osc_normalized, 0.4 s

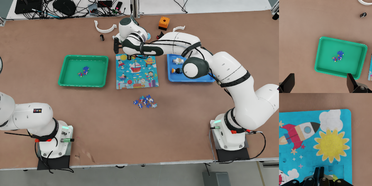R 534 65 17, 0 0 -100, 100 -1 0, 6. L 530 491 506, 0 4 -100, 10 -99 -4, 90. Camera -233 9 1076, 41 0 -91, -4 -100 -1

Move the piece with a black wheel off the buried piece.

[-0.359, -0.107, 0.083, -0.006, -0.001, -0.057, 0.53, 0.000, 0.000, 0.000, 0.000, 0.000, 0.000, -1.00]
